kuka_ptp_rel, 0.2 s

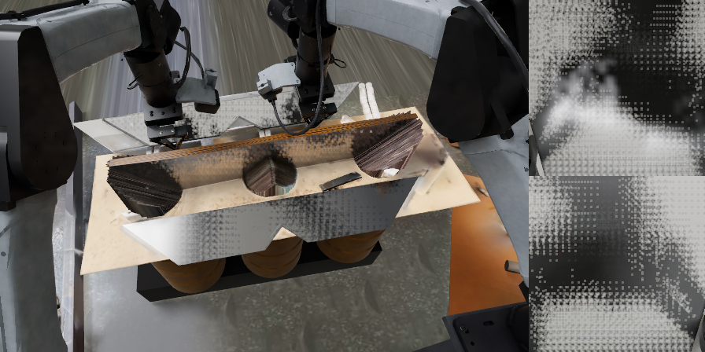R joints 26 145 132 -71 4 -67, 469 -98 47, 13 -1 -99, 99 5 13, 97. L joints -17 133 111 -60 -3 70, 465 176 47, 15 2 -99, -99 -5 -15, 97. Camera -16 59 532, 55 -7 -83, -16 -99 -2

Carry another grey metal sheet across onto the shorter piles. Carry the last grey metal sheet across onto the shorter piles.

R: PTP_REL {A1 -0.10, A2 0.03, A3 0.02, A4 0.08, A5 -0.08, A6 0.03}
R: GRIP(98.2)
L: PTP_REL {A1 0.04, A2 -0.02, A3 0.05, A4 -0.03, A5 0.01, A6 0.11}
L: GRIP(98.2)
